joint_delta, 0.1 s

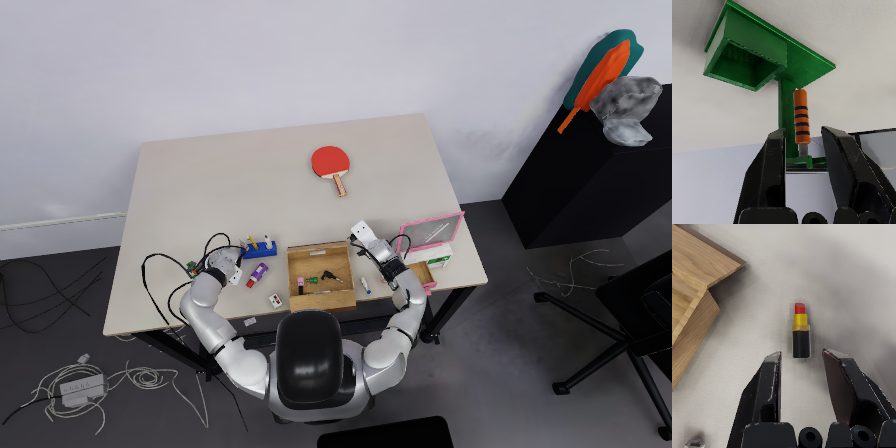R joints -63 -44 52 27 48 63 10, 409 -165 50, 55 9 -83, 51 -82 25, 27. L joints -91 57 -126 24 4 18 -59, 344 346 74, 20 62 -76, -95 31 1, 23. Camera -134 -40 1051, 54 -2 -84, -5 -100 -1

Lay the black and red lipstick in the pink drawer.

R494543538599457429542499 L500500500500500500500501
